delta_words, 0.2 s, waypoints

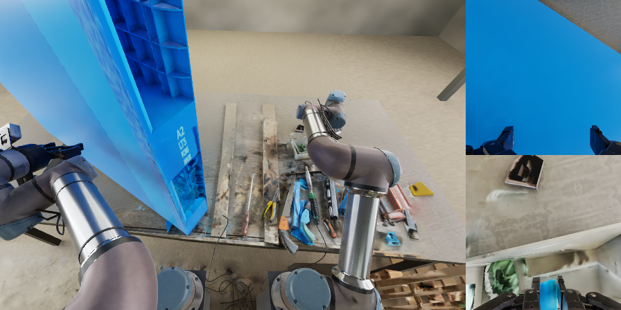R 524 894 840, 1 100 0, 100 -1 3, 22. L -542 526 449, 2 56 83, -100 0 3, 87. Camera 990, 2 78 62, 100 -2 0

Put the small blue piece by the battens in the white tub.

R left 1 down 73 near 1 tipaway 0 close 22
